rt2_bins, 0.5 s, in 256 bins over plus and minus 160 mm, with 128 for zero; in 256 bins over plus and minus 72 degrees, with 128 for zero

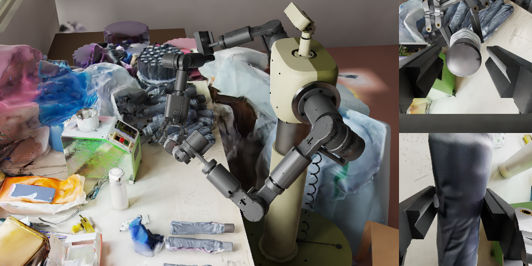R 492 -58 197, 20 49 -85, 98 -5 21, 43. L 487 38 257, 5 -87 -50, -84 23 -49, 47. Camera 533 1500 1315, -8 -82 -56, -99 10 0

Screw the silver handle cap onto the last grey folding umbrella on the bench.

0 127 132 127 123 117 146 255 127 171 145 128 154 143 30
